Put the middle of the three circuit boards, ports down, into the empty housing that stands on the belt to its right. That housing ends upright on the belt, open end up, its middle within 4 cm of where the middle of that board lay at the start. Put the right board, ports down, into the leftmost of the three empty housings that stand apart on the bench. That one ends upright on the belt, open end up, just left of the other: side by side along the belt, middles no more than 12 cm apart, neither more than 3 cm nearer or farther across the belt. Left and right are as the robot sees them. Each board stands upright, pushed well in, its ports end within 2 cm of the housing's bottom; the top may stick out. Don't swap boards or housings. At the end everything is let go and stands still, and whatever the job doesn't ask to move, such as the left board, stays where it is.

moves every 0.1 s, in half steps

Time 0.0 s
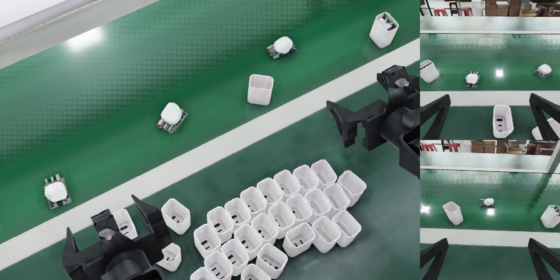C563 R558703377454536581586498550100e627701278 L459702323455533583588498548100e508702212

L505502512495506497500
L512510523490512494500
L521510557482528492491
L529516580471542491491
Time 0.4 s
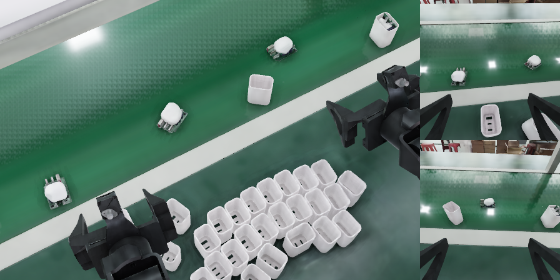C563 R558703377454536581586498550100e627701278 L463704328466543584592496539095e504701215

L529518603462550495486
L535526613455556495491
L539532620453558499485
L533540617450558504490
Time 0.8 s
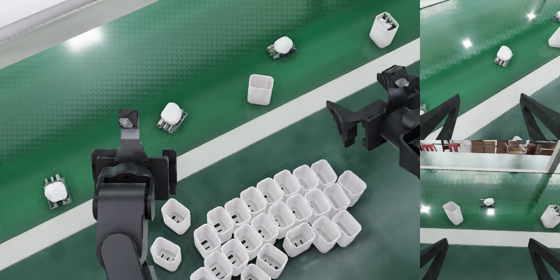C563 R558703377454536581586498550100e627701278 L473707353505570572600500493072e481692243

L530548606450554507487
L526550597453548510493
L532550582458540509495
L538550572464536507500
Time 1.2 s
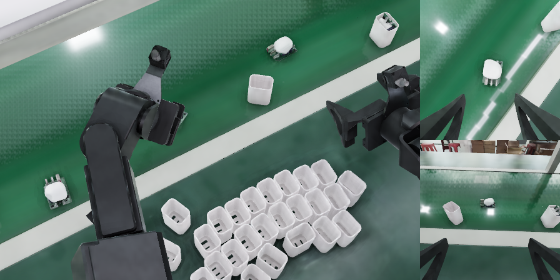C563 R558703377454536581586498550100e627701278 L479713373519587546591501459061e471674272

L525552546472526510500
L510552528476516510500
L504544509484508505500
L501542494487502502500
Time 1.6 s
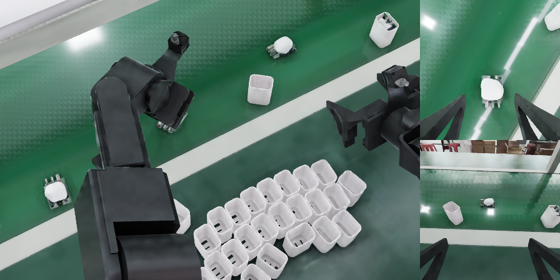C563 R558703377454536581586498550100e627701278 L481719379520592535586500449061e472660288

L500524491492502502500
L499510493494502503500
L503498504
L504496505
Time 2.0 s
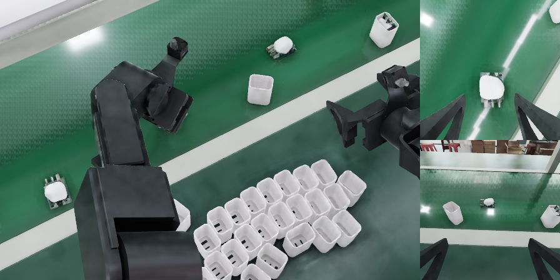C563 R558703377454536581586498550100e627701278 L481721379520592533586499449061e473659289

L506500501
L505502498
L506502501
hold
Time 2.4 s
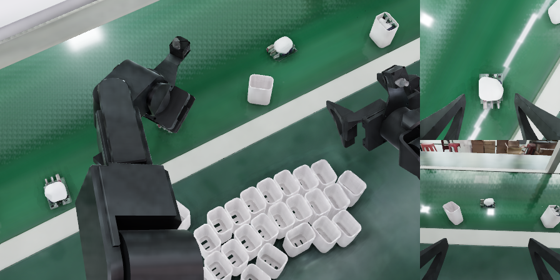C563 R558703377454536581586498550100e627701278 L482721379520593532586500448061e473659289

hold
hold
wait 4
L500510500
L501524498500498500500
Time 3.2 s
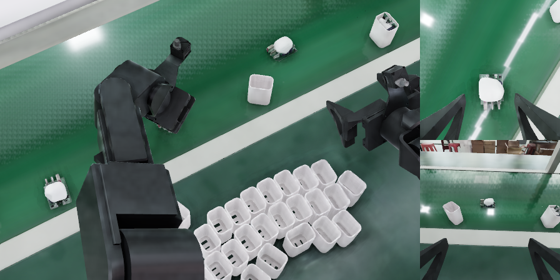C563 R558703377454536581586498550100e627701278 L481723379519593532586500448061e473659290

L504534497
L505538498
L502528497
L497516496
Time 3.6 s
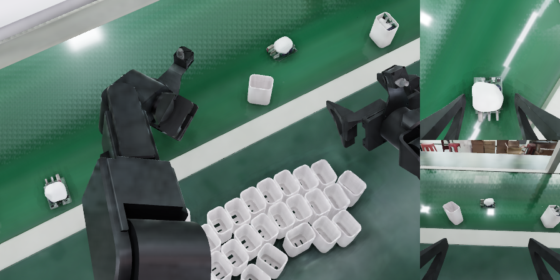C563 R558703377454536581586498550100e626701278 L482728379520593532586500448061e475657292

R491502504495502497500 L497508498
R482502508490504494500
R451494523480512491494
R420494529469514490494
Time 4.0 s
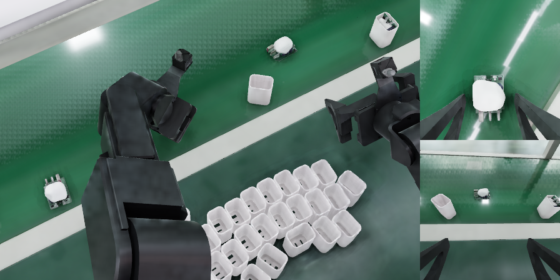C563 R558706379463548580589495545097e622702281 L482729378519593531586499449061e475657292

R386494537459516491490 L501500503501498498463
R384502543451522484494 L501500503501498498463
R381506541451518489492e366462613 L502500501500498500479
R387510535455516491495e390448611 L502498501500500500492
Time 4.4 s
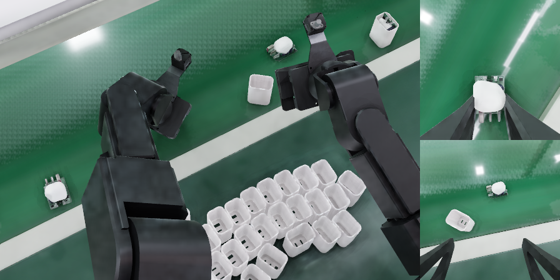C563 R536706387482577561596500529083e592698301 L482729378519593532586500450033e475657292

R415524530461512488495 L503484502501500498492
R426528523465510489500 L501472503501500498492
R441532511471508495500 L493438496506508497490
R459530512480506496500e470466545 L476422477504516497490
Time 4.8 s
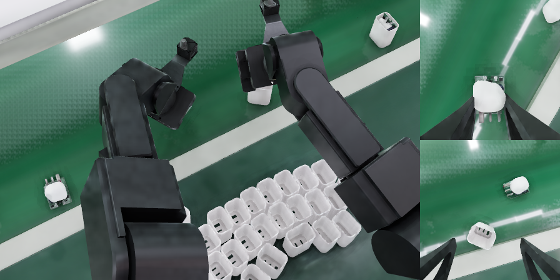C563 R524710392490589545597500522079e578690314 L484723379520593530584499446033e474658291

R482528504488504498500e497480535 L442422445505542498490
R491518504 L428428419504564500490
R509510509 L407446407504568505490
R509502509 L408454406505574503490
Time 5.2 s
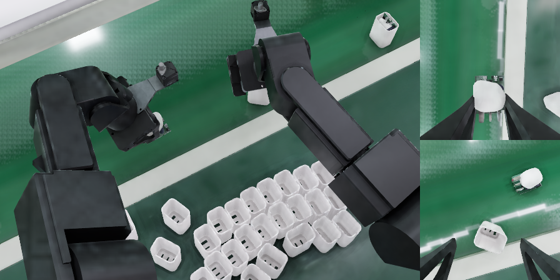C563 R521714391491591540598501521079e578687317 L473710360537591518546499411033e459650283

R507498508e520494522 L412474399500574509490
R507498508e522492526 L417482394499578511490
R510494515506500494500 L419496382498588512490e447360484
R503492511 L420508360494600510490e455380475
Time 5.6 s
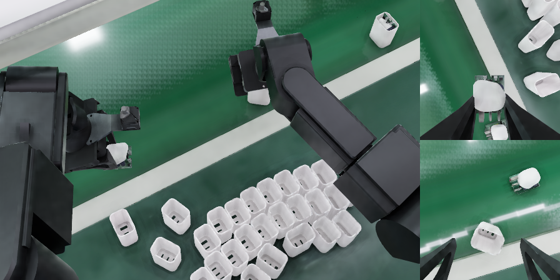C563 R522714392492591540598500520079e580687320 L460706346540592504498505400033e448628281

R498494503 L416524343491602509490e458414461
Re516492520 L415536340486590508490
Re520492522 L438550376490564506490
R509498509 L466552417496552500490
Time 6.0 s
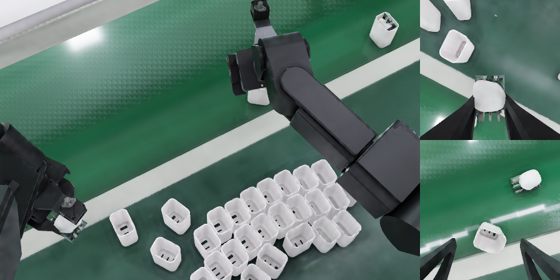C563 R522714392492591541598500520079e581686322 L444712322529594480443501418033e442618274

R504498505 L484558446497530498490
L488566452494510499490
L486564463
Re515492518 L483552477e501546489
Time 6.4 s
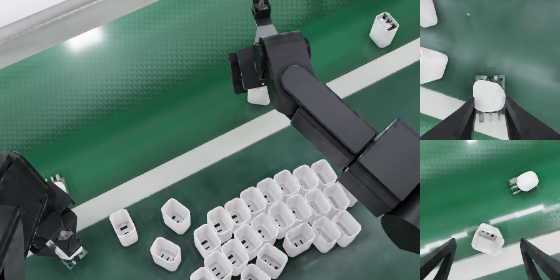C563 R522714392491591540598500520079e582686323 L442722315527593475434499425033e442623273

Re516492520 L487534490e500534491
R506498506 L504524497502494497490
L504510500
R497502496 L505504503
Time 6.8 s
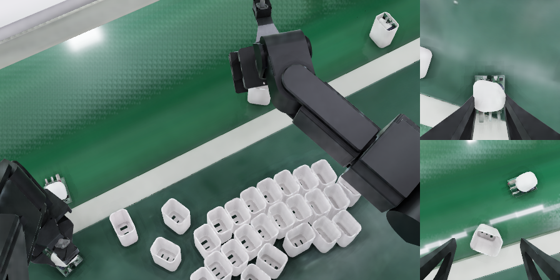C563 R522714392492591541598499520079e583685325 L441726314527593475435498424033e442627272

R497502496 L506504501
R497502496 L506506501
L504506500
L504506500
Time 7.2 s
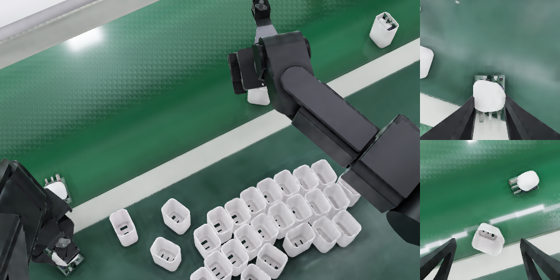C563 R522714392492591541598500520079e583685325 L441726314527593475435499424033e442627272

L504504497
hold
hold
hold
hold
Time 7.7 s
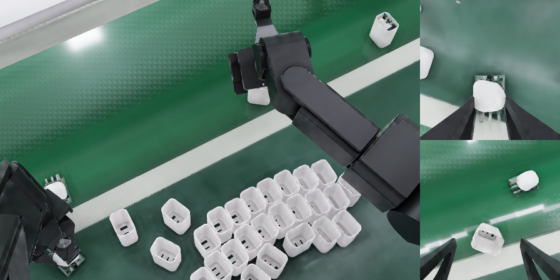C563 R522714392492591541598500520079e583685325 L441726314528593475435499424033e442628272

R500508500 L501500498500500500525
R497516501 L500500500500500500525
R500532500 L500488500500500500517
R499544497 L499474497
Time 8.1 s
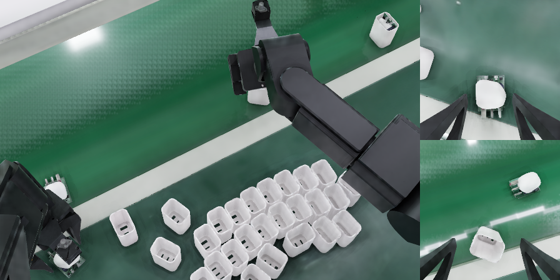C563 R522716393492590542598500520079e583685325 L441726314528593475435499424056e442628272

R499542493496498500500e506500501 L512444507502506501500
R498538487493498501500e507500504 L515414515503510502500
R506526497 L547416531509526505500
R506522497 L577440534511540509500
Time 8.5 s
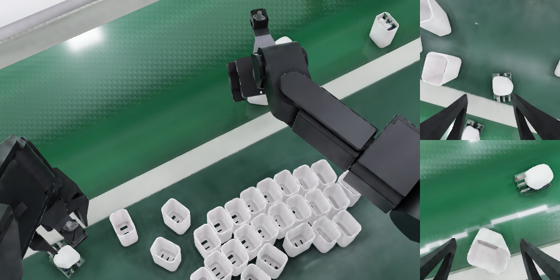C563 R521721393491591540598501521079e584685325 L448712318524594477429501430056e440618271

R503514495 L592470524507544508500
R501512494 L592486524506540506500
R501510494 L568500517506532506500e516506525
R501510494e509496509 L544504515506524506500e511510517
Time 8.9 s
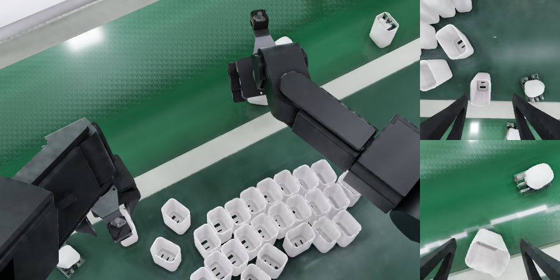C563 R521722392490591539598501521079e584685326 L463711323514596476414500449056e443616276

R501508494498500499460e510496510 L525510509503510502500
R505500503505500496460 L511520501501506503500
R500498500500502500469 L504512500
R496500495499500502487 L499504502
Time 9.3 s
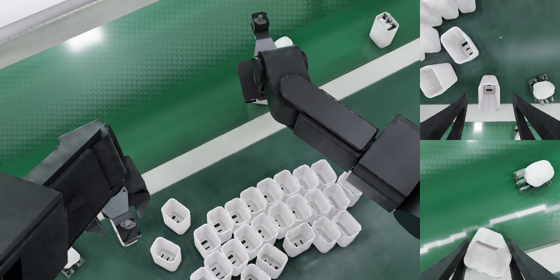C563 R522723392492591540598500521046e585684327 L465713323514596477413500451056e444618277

R492490498499498502488 L498500503
R488480500499498502488 L496500503
R464470494502478501490 L496500503
R441462488503456502490 L496500503
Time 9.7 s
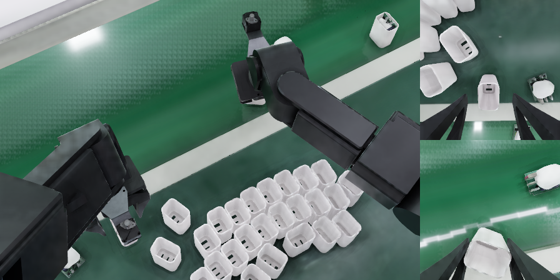C563 R517721390487592537595500532046e585683328 L465713323513596477412500452056e444618277

R423466478503440502490e506474535
R420474476504434500490e504468541
R428482478505436498490
R430494473501440498490
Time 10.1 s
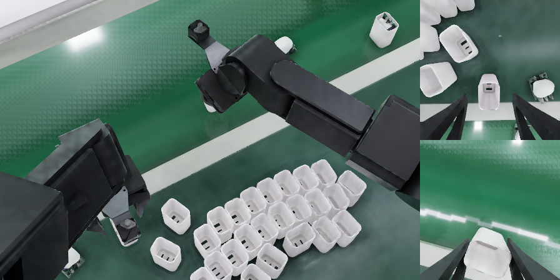C563 R499716384468591527568502573046e584677334 L465713323512597477412500452056e444618277

R444508478502450497490
R451512482502456497490
R456516480499462497490
R460516482499466497490
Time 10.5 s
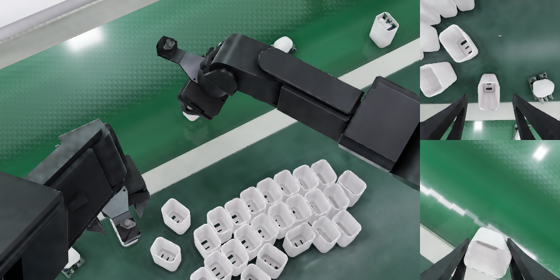C563 R491717381461591517541500591046e581671339 L465713323512597477412500452056e444618277

R465522481498478499490
R468524480498490499490
R478524481
R485516485
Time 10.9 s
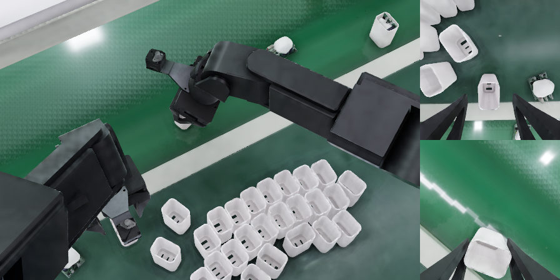C563 R487722379461591514535501594046e577669340 L465713323512597477412500452056e444618277

R489504491
R487498490
R487496490
R485494490
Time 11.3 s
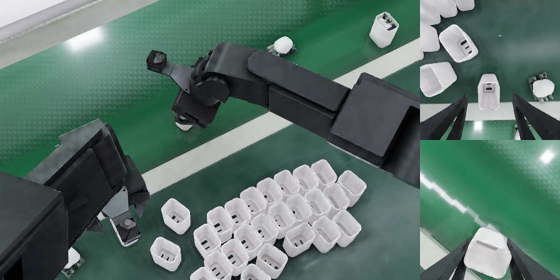C563 R487723379461591514536501593046e577669340 L465713323512597477412500452056e444618277

R485494490
R488494493
R495498497
hold
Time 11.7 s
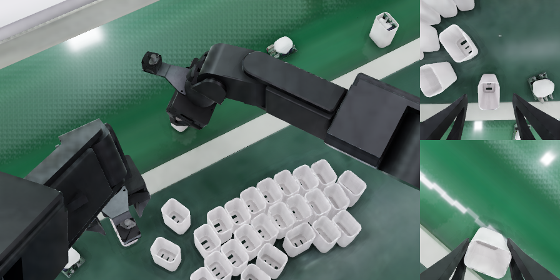C563 R485722378460591514534501594046e576668340 L465713323512597477412500452056e444618277

hold
hold
R501502498500500500534 L501508503
R500500500500500500534 L501518503
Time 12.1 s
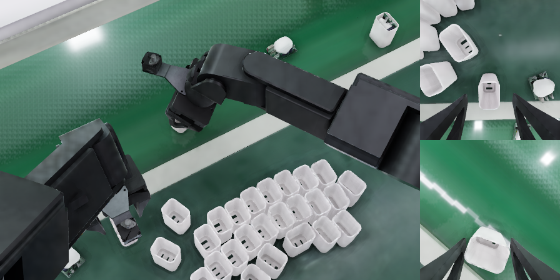C563 R486722378460591514534501594064e576668340 L465713324512597477412500452056e444619278

R501488498500500500524 L501532503
R501476498500500500506 L498542499
R508448511499504502500 L497538496
R519428524499510502500 L495532497
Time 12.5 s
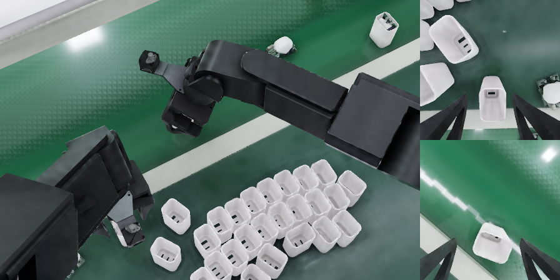C563 R486717376463592512535501594079e577668340 L466719324512597477412500453056e446622279

R554438560503524504500 L496522500
R591460592503536504500 L497516498
R617490602500542500500 L497510498
R619508591498542499500 L497506498
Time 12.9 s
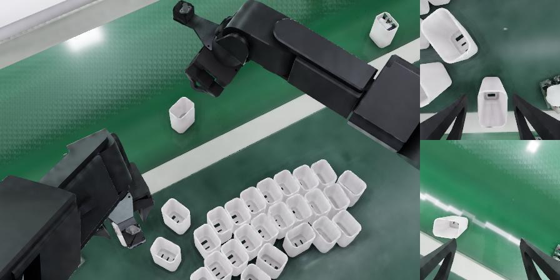C563 R500709393466591523556500583079e585668343 L466721324512597477412500453056e446624279

R613524577497538498500 L497506498
R616532576496538495500 L497506498
R615534578496540495500 L497506498498500499464
R610538573496538495500 L499504497498500499464
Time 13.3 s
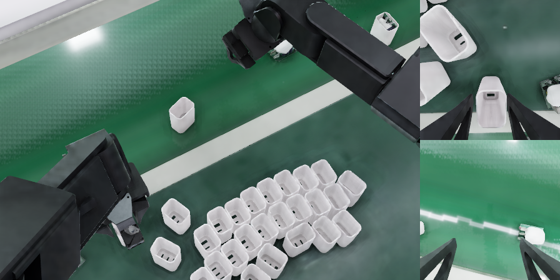C563 R518711407473592529575501566079e593669345 L465721324512597478412500453036e446624279

R597540561496532495500 L498502499500500500478
R587538553496528495500 L499502497500500500492
R570534543495522497500 L499490502500498500492
R560532536497516498500 L498480508498496499492
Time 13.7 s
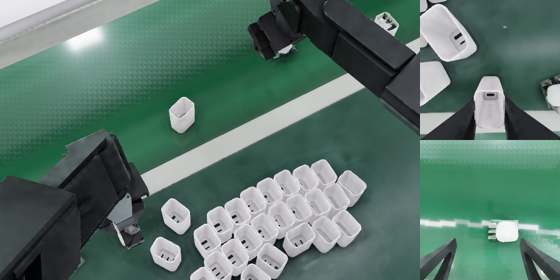C563 R529719414480593530584501554079e596669346 L465721324512597477412500452029e446624280

R542522528498512499500 L500474525500470500490
R530512521500508500500 L503472540502448501490
R520504513 L505474560505434498490
R517498511 L510482560504424497490
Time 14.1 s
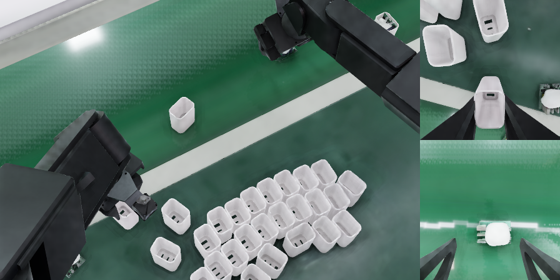C563 R532722416481593531585500552079e596668346 L465717331519597483438498422029e448626281

R517496511 L508492555504420497490
R515496510 L507492557505420496490
R517496511 L507492557503420495490
R515496510 L509492558504418493490
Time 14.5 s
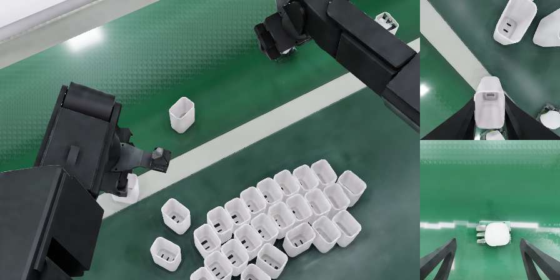C563 R532722416481593531586500552079e596668346 L465716341521598496490498401029e451639280

R516498509 L516496557506416490490
R510498506 L522498556505412487490
R505498503 L505500553501408489490
L510504551503404483490e560598478
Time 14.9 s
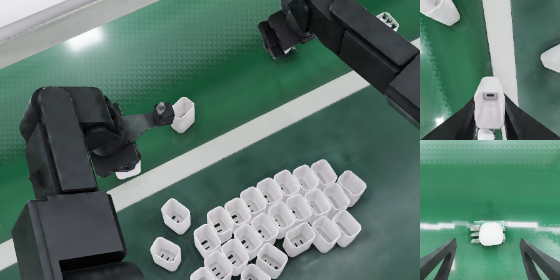C563 R534722417481593531586501551079e597668346 L467715353519597513547502412029e461660277

L520510546503408483490e547574478
L503516527497430498490
L505496540505440498490
L513484546510448499490
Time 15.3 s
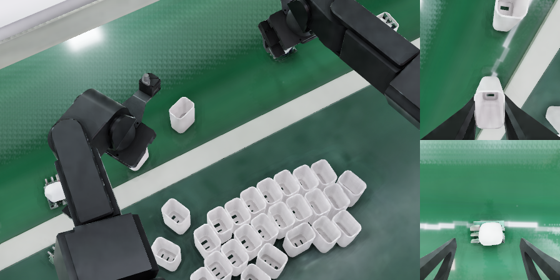C563 R534722417481593531586501551079e597668346 L468719359513597520586499449029e469672274

L510488540506456501490
L509496530505464498490
L503506523503476499490
L503510520503486499490
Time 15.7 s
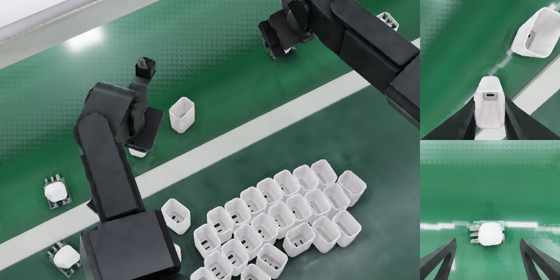C563 R534722417481593531586501551079e597668346 L469720364507597524595500470029e475675275

L499510513503492499490
L499508506
L495500504
L495496504e489490503
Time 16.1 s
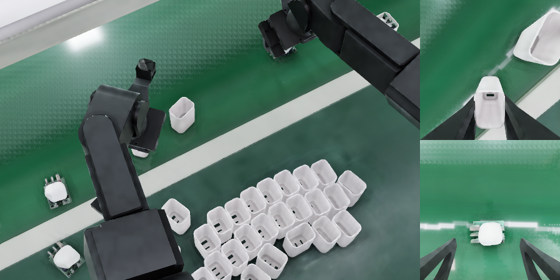C563 R534722417481593531586501551079e597668346 L470723365507597525596500472029e476675276

L495494504e489490503
L495494502
L490494501
L490494501
L489496499
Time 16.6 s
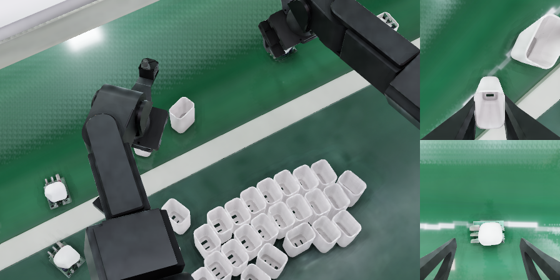C563 R534722417481593531586501551079e597668346 L471723366508597525596500472029e475675276

L491498500
L491498500
L494498499
hold
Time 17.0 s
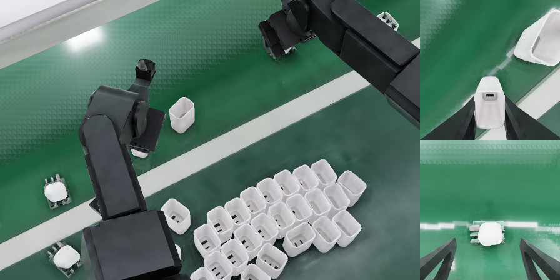C563 R534722417481593531586501551079e597668346 L469723365507597525596500472029e475674276

L501498503
L501498503
L501498503
L502498501
L502498501
L503498502
hold
L503498502
hold
R497512501500496500500 L502498501500500500530
R499524502500492500500 L502498501500500500530
